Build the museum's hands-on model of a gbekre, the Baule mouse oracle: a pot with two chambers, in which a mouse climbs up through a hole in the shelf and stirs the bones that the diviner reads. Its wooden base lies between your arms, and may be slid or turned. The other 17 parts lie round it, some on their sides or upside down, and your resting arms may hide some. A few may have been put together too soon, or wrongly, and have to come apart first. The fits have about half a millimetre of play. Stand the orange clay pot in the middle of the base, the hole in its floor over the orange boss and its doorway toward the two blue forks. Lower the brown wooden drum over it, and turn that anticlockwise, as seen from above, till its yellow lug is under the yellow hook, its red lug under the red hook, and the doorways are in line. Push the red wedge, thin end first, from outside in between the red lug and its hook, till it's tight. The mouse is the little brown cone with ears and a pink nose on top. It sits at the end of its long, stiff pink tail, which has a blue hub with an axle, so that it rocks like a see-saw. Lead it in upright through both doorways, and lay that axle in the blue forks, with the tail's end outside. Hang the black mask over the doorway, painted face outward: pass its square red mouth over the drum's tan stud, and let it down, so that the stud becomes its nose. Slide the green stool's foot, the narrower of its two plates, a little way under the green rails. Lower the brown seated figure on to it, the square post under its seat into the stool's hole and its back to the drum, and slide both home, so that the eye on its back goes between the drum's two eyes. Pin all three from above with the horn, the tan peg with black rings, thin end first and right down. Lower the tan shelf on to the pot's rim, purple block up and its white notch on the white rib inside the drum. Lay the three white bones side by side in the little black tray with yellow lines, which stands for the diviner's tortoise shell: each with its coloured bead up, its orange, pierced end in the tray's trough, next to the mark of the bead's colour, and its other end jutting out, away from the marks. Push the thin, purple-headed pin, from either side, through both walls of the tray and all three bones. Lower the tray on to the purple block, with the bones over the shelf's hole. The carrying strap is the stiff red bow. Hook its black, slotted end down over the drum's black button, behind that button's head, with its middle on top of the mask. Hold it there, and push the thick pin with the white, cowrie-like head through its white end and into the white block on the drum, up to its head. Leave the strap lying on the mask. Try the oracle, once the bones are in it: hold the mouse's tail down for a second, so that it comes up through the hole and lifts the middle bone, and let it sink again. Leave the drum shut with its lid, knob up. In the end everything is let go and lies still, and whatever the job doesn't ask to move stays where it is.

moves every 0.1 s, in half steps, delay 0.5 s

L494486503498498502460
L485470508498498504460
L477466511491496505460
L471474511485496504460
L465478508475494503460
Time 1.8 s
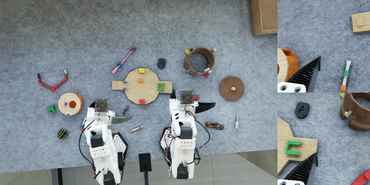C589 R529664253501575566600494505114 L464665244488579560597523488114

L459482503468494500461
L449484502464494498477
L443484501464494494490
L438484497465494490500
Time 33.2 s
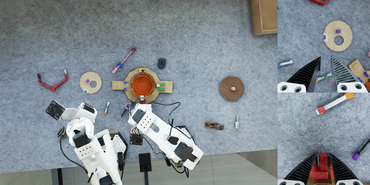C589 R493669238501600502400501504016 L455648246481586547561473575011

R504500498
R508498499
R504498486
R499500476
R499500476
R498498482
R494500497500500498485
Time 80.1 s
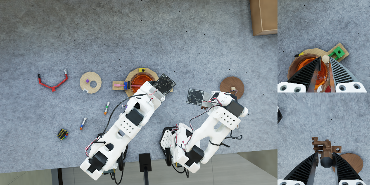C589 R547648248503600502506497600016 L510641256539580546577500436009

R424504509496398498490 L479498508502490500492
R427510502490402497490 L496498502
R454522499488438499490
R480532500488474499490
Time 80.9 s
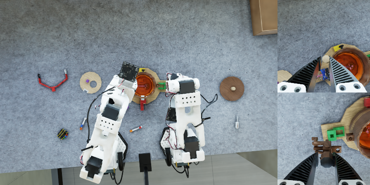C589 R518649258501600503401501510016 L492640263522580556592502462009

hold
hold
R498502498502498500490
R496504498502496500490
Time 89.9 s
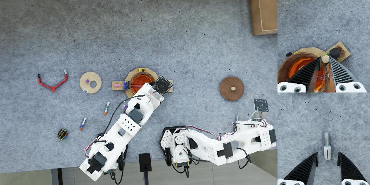C589 R580668223500600500600500493023 L512649255541578547576498435009

L500508500500500500492
L500500500
hold
hold
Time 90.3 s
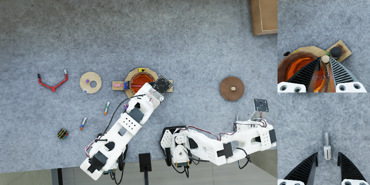C589 R580668223500600500600500493023 L512651255541579546576499435009

hold
hold
L500502500500500500514
L500500500500500500506
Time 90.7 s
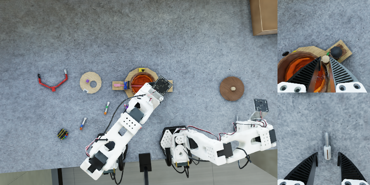C589 R580668223500600500600500493023 L512652255541579546576499435009

hold
hold
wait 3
L494500501
L490500503500498502500
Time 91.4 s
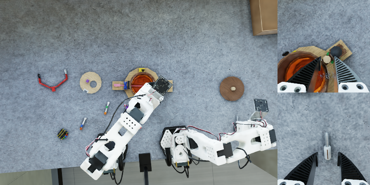C589 R580668223500600500600500493023 L512652255541579546576499435015

L488474499502498498500
L485450494506498497500
L451450522503490512500
L418470549493484529500
L393500552484480534505
L384522543476482535505
L378532528470484531500
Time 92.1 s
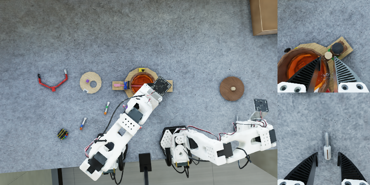C589 R580668223500600500600500493023 L510648254540579546576499435014

L379536518467484522500
L381544500464486516500
L383548488463488510500
L392552475466488502500
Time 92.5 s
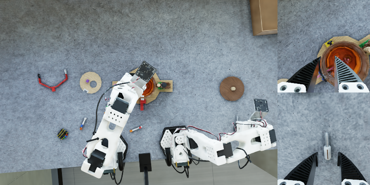C589 R580668223500600500600500493023 L490647263515590541581512443018

L403556468466490496500
L438552477478494495500
L469548486490496497500
L490524497
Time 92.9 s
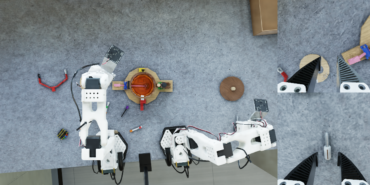C589 R580668223500600500600500493023 L469654265501598521584510447019

L498506498498498500500
L500496502
hold
hold
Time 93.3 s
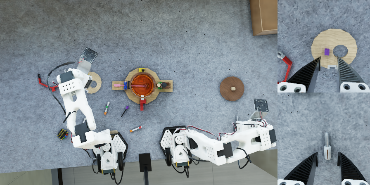C589 R580668223500600500600500493023 L452665260502600502586500450019

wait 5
L500514500500498500500
L500528498498494500500
L508520497498498500500
L514504498500502500500
L508498499502502500481
L502500498500502500481
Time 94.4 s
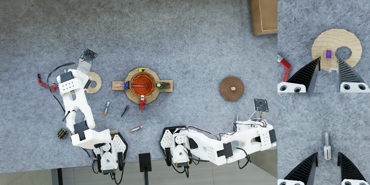C589 R580668223500600500600500493023 L452666260502600502587499450019

L500502496498500500491
L500502498498500500494
L500502498498500500494
L502502498500500500494
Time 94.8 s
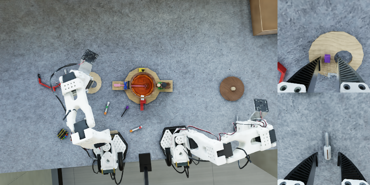C589 R580668223500600500600500493023 L453669260502600501587499451010

L513464506502496500494
L525426513506492501494
L560414523510484501494
L590424519506474499494
L606442504509472495494
L609454495515470494494
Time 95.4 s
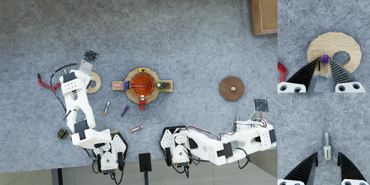C589 R580668223500600500600500493023 L453668260502600501588498452007

L615464485514470487494
L617470480512470481494
L602494468495474487494
L585518460480476496494
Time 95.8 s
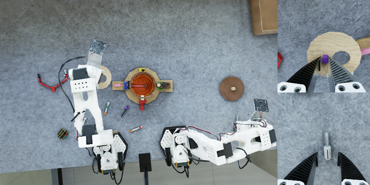C589 R580668223500600500600500493023 L467653264502600506595500467007

L545534473475486505494
L515540490477498511494
L500526498485500508494
L498508500
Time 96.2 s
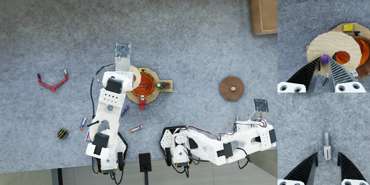C589 R580668223500600500600500493023 L490645261508598517599494491007

hold
hold
hold
hold
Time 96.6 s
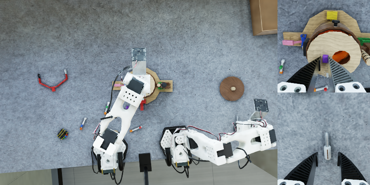C589 R580668223500600500600500493023 L498652257503600502600497501007

L500506496498502502494
L503508494496506504494
L502510496498506502494
L502512498502504500494
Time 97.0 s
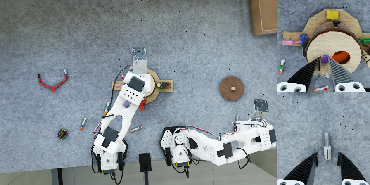C589 R580668223500600500600500493023 L498652257503600502600497501007

L504516498
L502524498496502502494
L500514498
L498504500500498500494
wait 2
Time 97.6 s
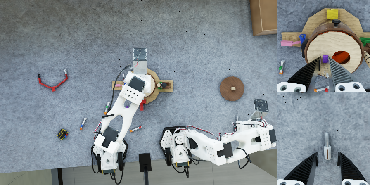C589 R580668223500600500600500493023 L499654257503600502600497500007

hold
hold
hold
hold
